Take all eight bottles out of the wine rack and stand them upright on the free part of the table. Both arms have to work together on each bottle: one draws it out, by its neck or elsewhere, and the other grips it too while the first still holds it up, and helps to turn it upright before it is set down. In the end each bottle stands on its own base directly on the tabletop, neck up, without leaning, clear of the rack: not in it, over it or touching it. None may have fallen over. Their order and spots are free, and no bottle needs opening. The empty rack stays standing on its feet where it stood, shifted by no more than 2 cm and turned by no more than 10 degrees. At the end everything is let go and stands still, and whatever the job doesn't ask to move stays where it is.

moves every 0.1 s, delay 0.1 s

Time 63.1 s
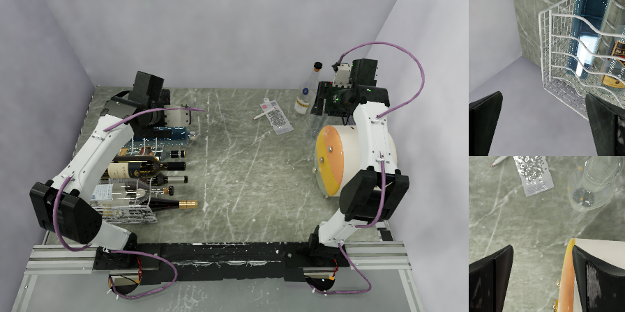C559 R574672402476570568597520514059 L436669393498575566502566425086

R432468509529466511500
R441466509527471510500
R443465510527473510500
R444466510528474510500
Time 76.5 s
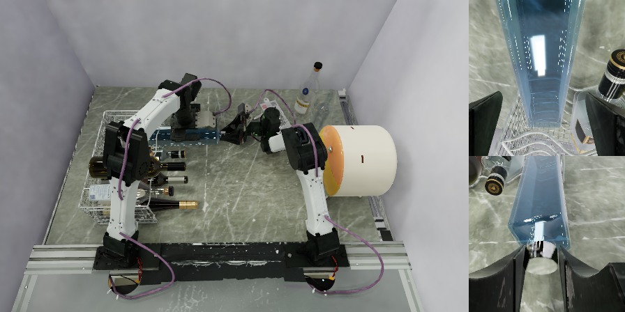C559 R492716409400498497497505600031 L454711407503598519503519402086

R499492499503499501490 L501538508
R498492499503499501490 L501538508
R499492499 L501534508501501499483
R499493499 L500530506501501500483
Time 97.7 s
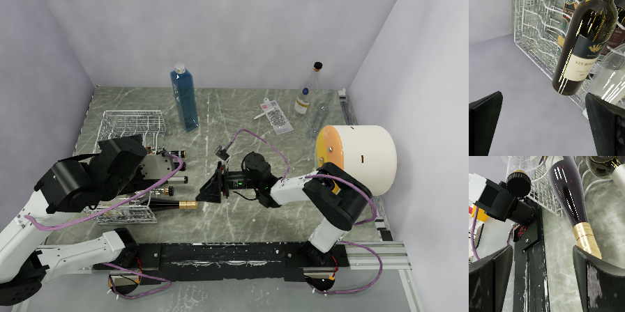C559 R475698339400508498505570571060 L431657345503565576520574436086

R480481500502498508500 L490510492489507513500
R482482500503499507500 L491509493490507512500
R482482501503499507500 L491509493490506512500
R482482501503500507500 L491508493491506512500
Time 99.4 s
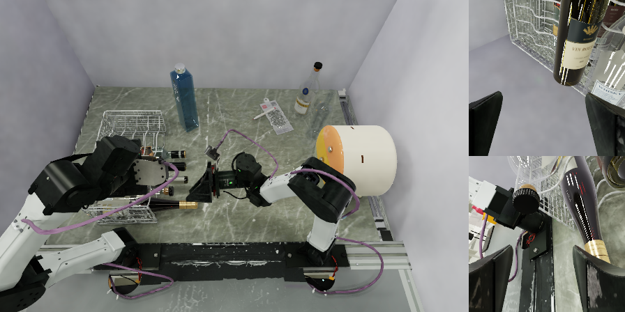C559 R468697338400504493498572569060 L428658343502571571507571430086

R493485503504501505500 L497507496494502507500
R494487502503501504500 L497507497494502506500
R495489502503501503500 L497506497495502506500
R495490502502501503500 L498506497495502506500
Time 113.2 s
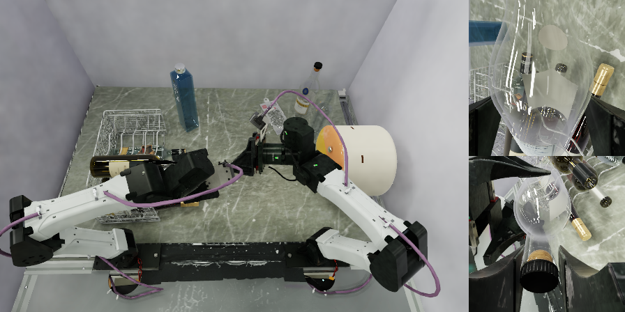C559 R500664346404523517528561574030 L476677346534568565528559424081

R521467519516505490490 L531460524512483462490
R518469520518504490490 L530466523511483462490
R515471520518503490490 L528474522509483463490
R512473519519502491490 L527480520508484463490
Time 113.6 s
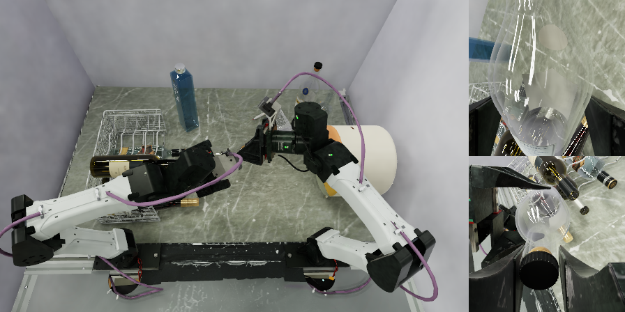C559 R506653351407528525536547581031 L487672351546552572548553430081

R510471519521502493490 L527483519507484463490
R509469519523501495490 L528487519506485463490
R507466519525500496490 L529490518506485463490
R505466519527499497490 L530494517505486463490
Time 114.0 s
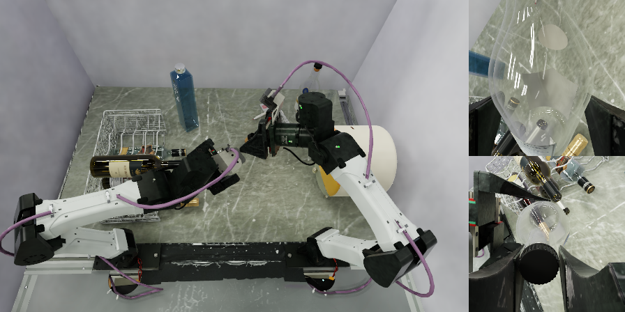C559 R510650354410533530540532586031 L495673354552538577564543436081

R502465518528498498490 L530498516505487463490
R501467516528496500490 L532502514504488463490
R500466515529495501490 L534505512504490463490
R500469513529493502490 L536508510503491464490
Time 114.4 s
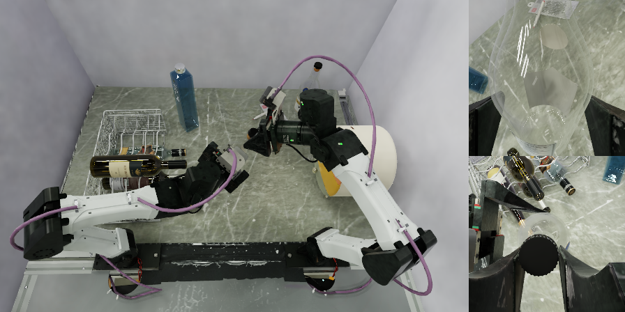C559 R512651357413536533541516590031 L503677358552521583578528444081

R499472512529491503490 L537511508503493465490
R501481509527490503490 L536517507503495470490
R502489506526488504490 L536523505503496474490
R499484503523488506490 L528517501502499480490
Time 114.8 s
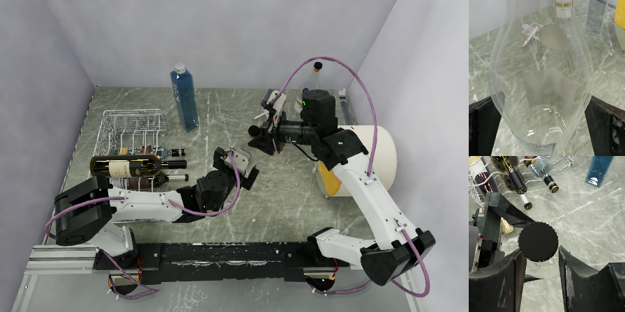C559 R516656361415538536540503592030 L514684362549504587587508451081

R493471500522488508490 L517511497501500487514
R488457499521489511490 L507506495499501493507
R487452499520489512490 L503500494499501495507
R488455499518491511490 L503503494498502498500
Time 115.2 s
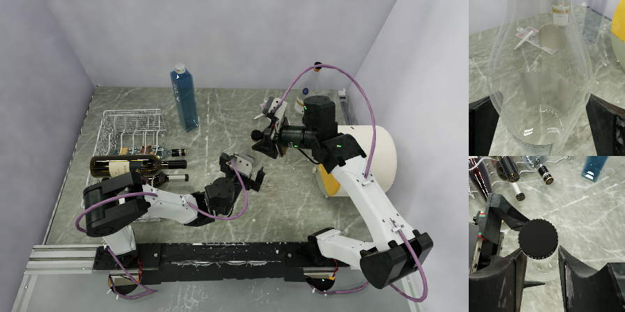C559 R517659361414538535537499593030 L517686363547499588588502453086

R489463499515492509490 L498503483498503499500
R490470498512492508490 L493502473498503499500
R492476499510493506490 L486496463498503500500
R494482500508495505490 L481487458498503499500
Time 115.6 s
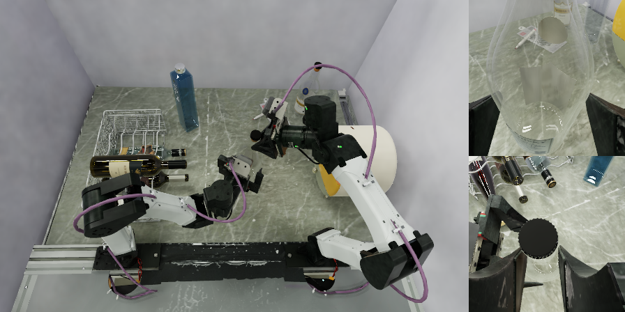C559 R517658360413537532534500594030 L515687359546500589589502454087

R496488502506497503490 L479481458499503499500
R496488503507498503490 L484486471
R496487504507498503490 L482493481497500507500
R496487503507498503490 L482499487496500515500
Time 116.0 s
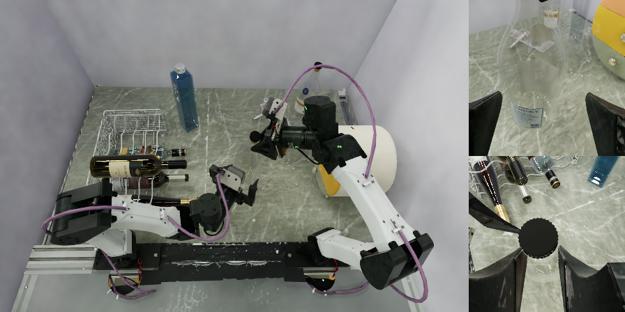C559 R517659359412537531534500594030 L512679348551497586586499449087

R496484504507498503490 L480499487496500519500
R496484504507498503490 L482492487496501517500
R496484504507498503490 L487491489496501515500
R497484504507498503490 L488496491497501514500
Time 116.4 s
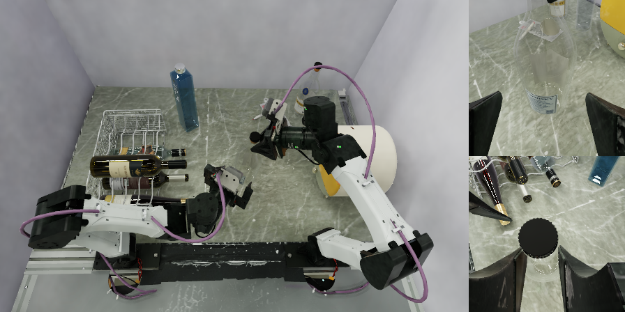C559 R517659359412537531534500594030 L506676345551507586585510449087

R497484504507498503490 L489499493497501512500
R497485504507498503490 L490499493497501510500
R496485504507498503490 L491495494498501508500
R496485504507498503490 L492491494498501506500
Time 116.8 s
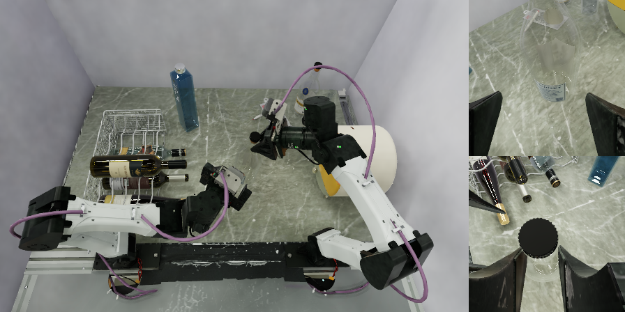C559 R517659359412537531533500594030 L503677344550515585583519448087

R496485503507498503490 L492490494498501506500
R496485504506498503490 L495491495498501504500
R496485504506498503490 L498493495
R496485504506499503490 L499495496
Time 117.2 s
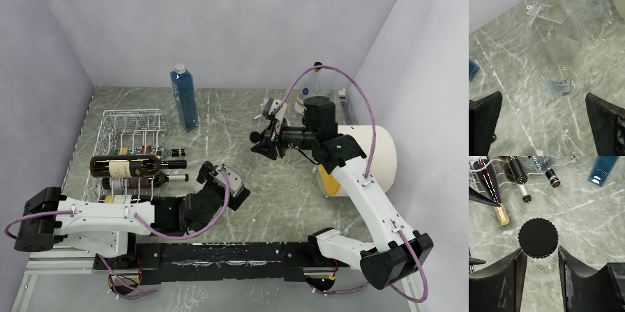C559 R517659359412537531533500594030 L501675344550518585582523447087

R496485504506498503490 L500496496
R496484504506498503490 L501494496
R497485504506499503490 L502493496
R496485504506498503490 L502492496499501497500
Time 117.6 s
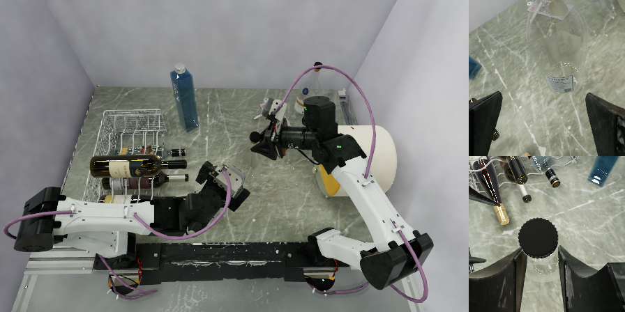C559 R517659359412537531533500594030 L501676343549519585581525447087

R496485504506498503490 L502492496499501497500
R497485504506499503490 L502492496499501497500
R496484504506498503490 L502492496499501497500
R496485504506498503490 L502492496499501497500
R496485504506499503490 L502492497499500497500
R496485504506499503490 L501494498
R496484504506499503490 L500497499
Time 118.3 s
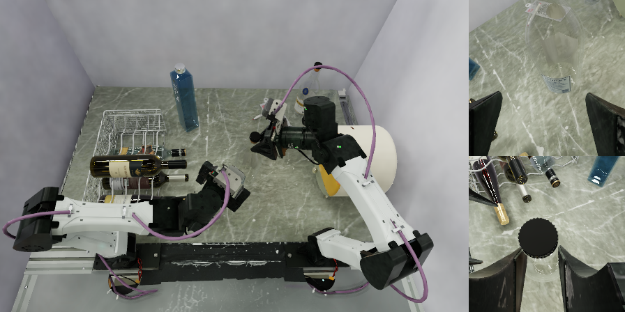C559 R517659359412537531533500594030 L501674343550519584581523447087

R497485504506499503490
R497485504506499503490
R497485504506499503490
R497484504506499503490
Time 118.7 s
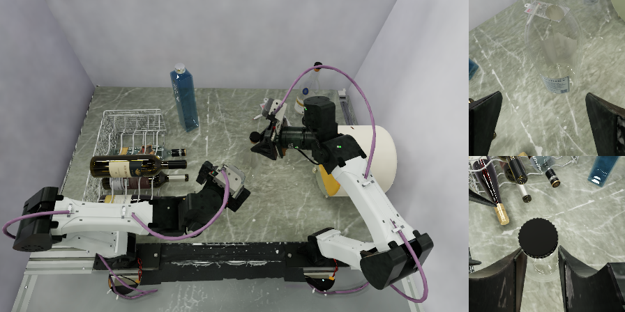C559 R517659359412537531533500594030 L501674342550519584581522446087

R496485510506499503490 L498495499500500503500
R496486516505499503490 L497490498500501506500
R495483529505500503490 L491482496499501512500
R493481540506501503490 L485479495498502517500
R493476550508502503490 L477482496497502521500
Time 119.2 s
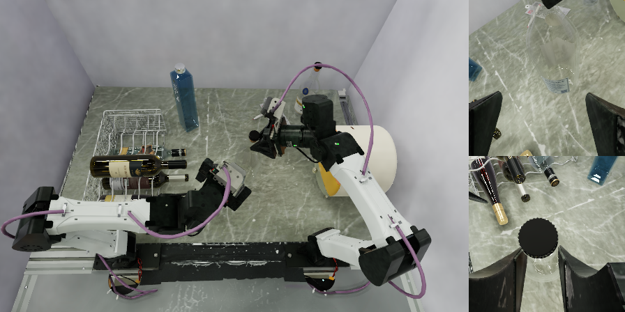C559 R516660363413538531534501594030 L501669342550521584580525446087

R492472553509503504490 L471490497496503524500
R493471551510504504490 L470500497496503525500
R493471551510506505490 L466504498495504526500
R495472552510508504490 L462504500496504527500
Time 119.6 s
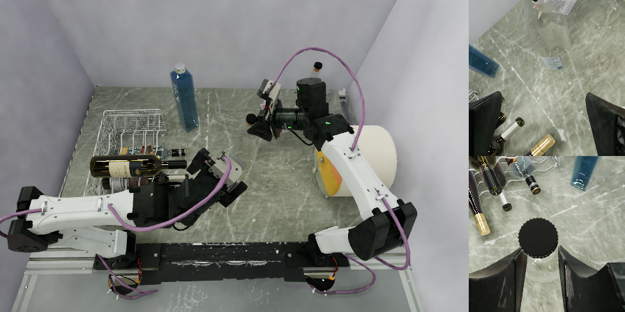C559 R514658378414538535538500593030 L495660340548532582574536443087

R496472553509510504490 L459502502496504527500
R497471556509512505490 L455500503496504526500
R498471557509514505490 L453502504496504527500
R498470557509514505490 L452504504496504527500
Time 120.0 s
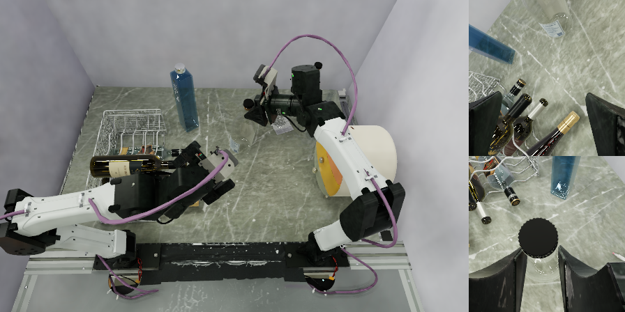C559 R513657390417537542544498590030 L485657341543541580567545441087

R499468558510515506490 L450505504495505527500
R499466559511517506490 L449506504495505527500
R500465558511517506490 L449506504495506527500
R500464558511519506490 L449507503495506527500
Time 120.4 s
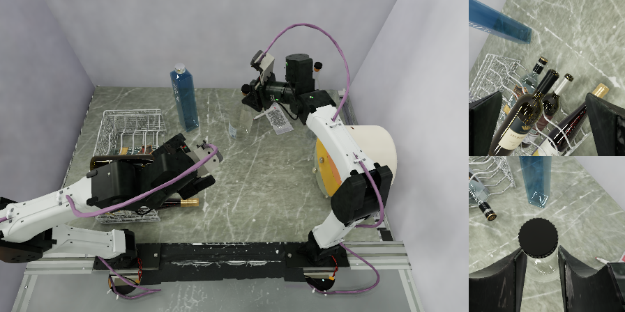C559 R512656404423536552555497584030 L471655343535552578556555438087

R500462559512519507490 L450507503494507527500
R500462557512520507490 L452508503494507526500
R501462557512521508490 L452508503494507526500
R501461557512522508490 L453509503494508526500
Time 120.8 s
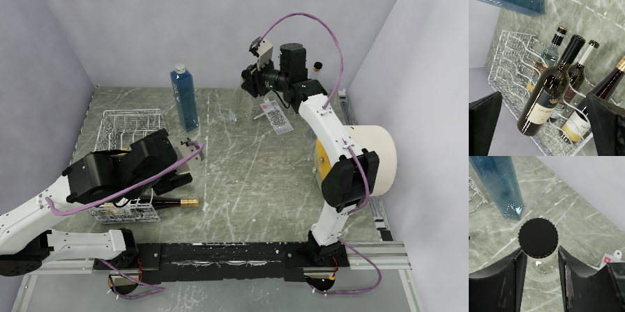C559 R513656419432535564568497574030 L455655345525561576544562435087

R500460552513521508490 L458509503494508525500
R499460551513523509490 L458510503493509526500
R500460551513524509490 L459510503493509527500
R500459543513521509490 L466509502493509523500
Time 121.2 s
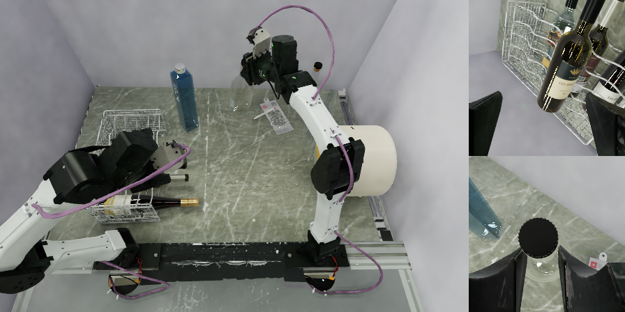C559 R513656434446534577581496559030 L439655346511568573528568432087

R502464545512523509490 L468511501493510525500
R504472545509525508490 L468514501491510527500
R504471535509521507490 L477514501492509522500
R504481527507516505490 L486514500493507517500
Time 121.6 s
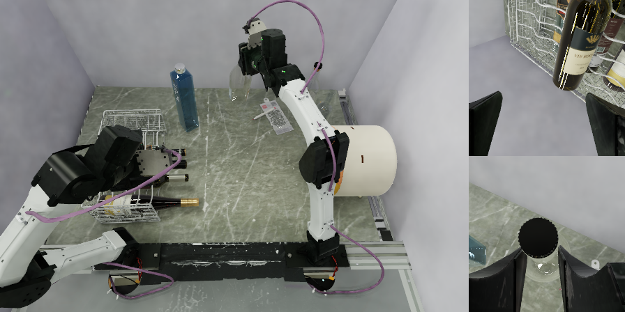C559 R511656448459530586590497544030 L428655346500571571513570430087

R505493517505512504490 L497514500493507511500
R505489512505509504490 L500514500494505508500
R503484511508507504490 L501514501495503506500
R501482508509505505490 L501514501495503505500
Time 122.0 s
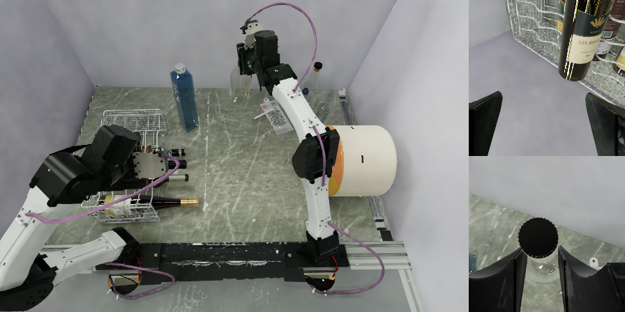C559 R512663450465535587592497538030 L427655346499572570506570429087

R501483507510505505490 L501514501495502505500
R501487507510505505490 L501513501495502504500
R501482506511505505490 L502513501495502504500
R501482505510504505490 L501513501495502504500
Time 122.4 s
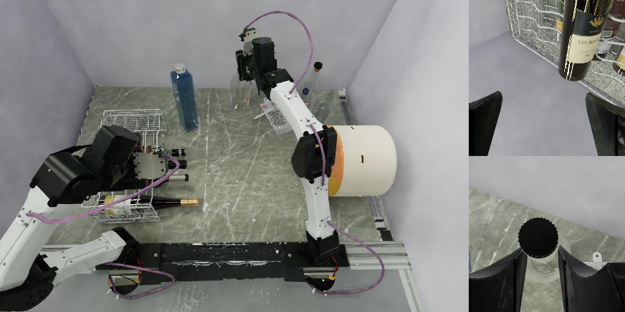C559 R512672451466539585592497538030 L427656346499572570506570428087

R500483504509504504490 L502512501495502504500
R500474504510503505490 L502513501495502504500
R500480502507503503490 L502513501495502504500
R501491498502503502490 L502513501495502504500
